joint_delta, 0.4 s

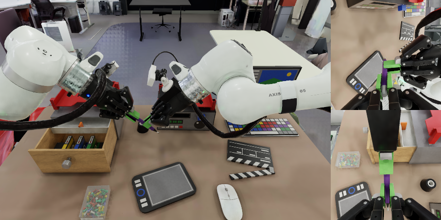R joints -44 56 91 -124 -39 150 -27, 452 64 181, 0 71 -71, 100 0 1, 10. L joints -31 -13 11 -134 -52 127 11, 450 105 208, 0 -71 -71, 0 -71 71, 12. Camera -9 15 598, 78 -1 -62, -1 -100 0

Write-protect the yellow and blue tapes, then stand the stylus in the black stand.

R500500500500500500500525 L501500499500502500499488
